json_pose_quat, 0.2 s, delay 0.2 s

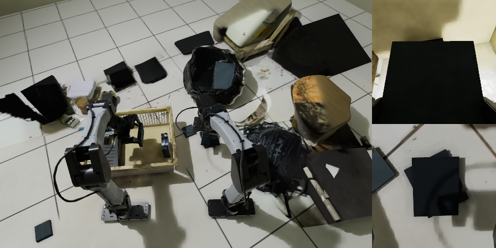R 324 -157 145, 32 -8 -94, -22 -98 1, 98. L 300 168 168, 7 -53 -85, 100 -3 9, 80. Camera -181 -49 972, 55 0 -84, -3 -100 -2
{"right": {"position": [0.324, -0.157, 0.145], "rotation": [0.023, 0.979, -0.109, 0.168], "gripper": 0.098}, "left": {"position": [0.300, 0.168, 0.168], "rotation": [0.224, 0.697, 0.660, -0.165], "gripper": 0.080}}

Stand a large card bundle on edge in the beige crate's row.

{"right": {"position": [0.323, -0.157, 0.145]}, "left": {"position": [0.284, 0.129, 0.137], "rotation": [0.230, 0.644, 0.693, -0.231], "gripper": 0.065}}
